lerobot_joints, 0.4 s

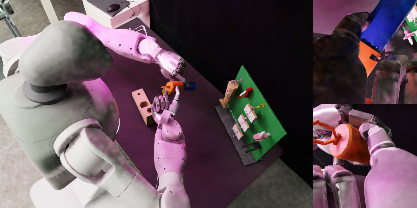R joints 39 -65 21 112 70 6 -14, 428 -100 261, 67 45 58, 13 -85 51, 42, tips -52 -71 201, -49 -125 200, -26 -78 97, -6 -81 91, 13 -87 80. L joints 78 -24 -3 71 -122 -32 25, 494 -108 224, 26 -62 -74, 25 -69 68, 35, tips -51 76 194, -52 123 195, -28 80 95, -8 83 91, 11 89 81. Camera -20 -527 1156, 33 39 -86, 77 -64 0
{"right_j1.pos": 38.9, "right_j2.pos": -65.1, "right_j3.pos": 21.3, "right_j4.pos": 112.3, "right_j5.pos": 70.0, "right_j6.pos": 5.6, "right_j7.pos": -14.3, "right_grip.pos": 45, "right_thumb_x.pos": -52.0, "right_thumb_y.pos": -70.5, "right_thumb_z.pos": 200.5, "right_index_x.pos": -49.2, "right_index_y.pos": -125.0, "right_index_z.pos": 200.1, "right_middle_x.pos": -26.1, "right_middle_y.pos": -78.3, "right_middle_z.pos": 96.7, "right_ring_x.pos": -6.4, "right_ring_y.pos": -81.0, "right_ring_z.pos": 91.1, "right_little_x.pos": 12.7, "right_little_y.pos": -87.3, "right_little_z.pos": 80.0, "left_j1.pos": 78.2, "left_j2.pos": -23.6, "left_j3.pos": -2.6, "left_j4.pos": 70.5, "left_j5.pos": -121.6, "left_j6.pos": -32.3, "left_j7.pos": 25.0, "left_grip.pos": 37, "left_thumb_x.pos": -51.4, "left_thumb_y.pos": 76.5, "left_thumb_z.pos": 193.6, "left_index_x.pos": -52.4, "left_index_y.pos": 123.1, "left_index_z.pos": 194.7, "left_middle_x.pos": -27.8, "left_middle_y.pos": 80.3, "left_middle_z.pos": 94.8, "left_ring_x.pos": -8.5, "left_ring_y.pos": 82.7, "left_ring_z.pos": 90.7, "left_little_x.pos": 10.6, "left_little_y.pos": 88.9, "left_little_z.pos": 80.5}

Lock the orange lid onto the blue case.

{"right_j1.pos": 39.1, "right_j2.pos": -64.6, "right_j3.pos": 21.3, "right_j4.pos": 111.3, "right_j5.pos": 70.1, "right_j6.pos": 5.5, "right_j7.pos": -14.9, "right_grip.pos": 0, "right_thumb_x.pos": -52.0, "right_thumb_y.pos": -70.5, "right_thumb_z.pos": 200.5, "right_index_x.pos": -49.1, "right_index_y.pos": -124.7, "right_index_z.pos": 200.1, "right_middle_x.pos": -26.1, "right_middle_y.pos": -78.3, "right_middle_z.pos": 96.7, "right_ring_x.pos": -6.4, "right_ring_y.pos": -81.0, "right_ring_z.pos": 91.1, "right_little_x.pos": 12.7, "right_little_y.pos": -87.3, "right_little_z.pos": 80.0, "left_j1.pos": 78.2, "left_j2.pos": -23.6, "left_j3.pos": -2.6, "left_j4.pos": 70.5, "left_j5.pos": -121.6, "left_j6.pos": -32.3, "left_j7.pos": 24.9, "left_grip.pos": 0, "left_thumb_x.pos": -51.4, "left_thumb_y.pos": 76.4, "left_thumb_z.pos": 193.6, "left_index_x.pos": -52.4, "left_index_y.pos": 123.0, "left_index_z.pos": 194.7, "left_middle_x.pos": -27.8, "left_middle_y.pos": 80.3, "left_middle_z.pos": 94.8, "left_ring_x.pos": -8.5, "left_ring_y.pos": 82.7, "left_ring_z.pos": 90.6, "left_little_x.pos": 10.6, "left_little_y.pos": 89.0, "left_little_z.pos": 80.5}
